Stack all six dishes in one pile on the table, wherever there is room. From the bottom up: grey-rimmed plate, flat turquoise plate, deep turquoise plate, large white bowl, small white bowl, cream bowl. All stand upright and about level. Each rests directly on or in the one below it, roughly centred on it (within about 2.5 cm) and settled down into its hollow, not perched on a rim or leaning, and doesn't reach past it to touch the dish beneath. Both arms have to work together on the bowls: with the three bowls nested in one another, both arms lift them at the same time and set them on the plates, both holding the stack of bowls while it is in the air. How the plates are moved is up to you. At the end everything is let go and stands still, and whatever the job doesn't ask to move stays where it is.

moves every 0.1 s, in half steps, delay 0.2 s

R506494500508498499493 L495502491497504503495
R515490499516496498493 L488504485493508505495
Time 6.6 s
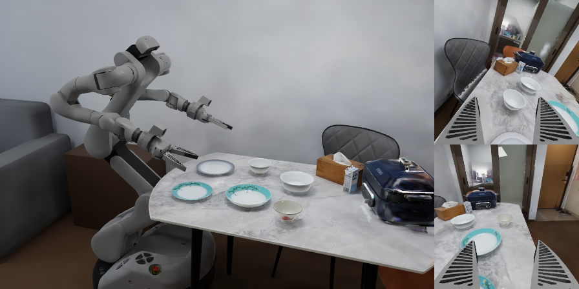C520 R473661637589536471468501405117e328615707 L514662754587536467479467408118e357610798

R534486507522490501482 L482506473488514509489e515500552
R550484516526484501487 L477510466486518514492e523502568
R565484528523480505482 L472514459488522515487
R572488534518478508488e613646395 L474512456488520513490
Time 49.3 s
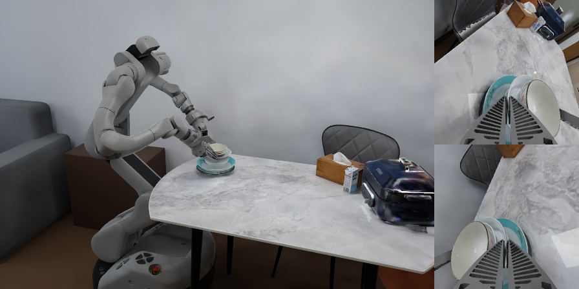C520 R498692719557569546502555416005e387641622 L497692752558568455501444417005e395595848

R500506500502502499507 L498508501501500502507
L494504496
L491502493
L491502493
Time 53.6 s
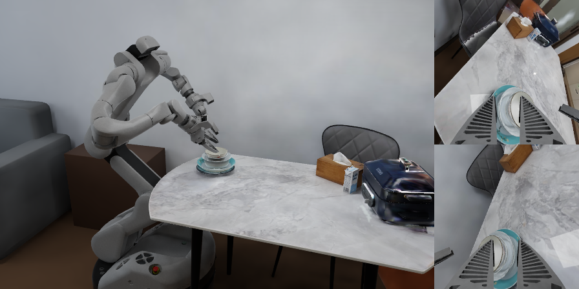C520 R498669708557568546501555417048e390627610 L497669762558568455502444417049e386570845

done
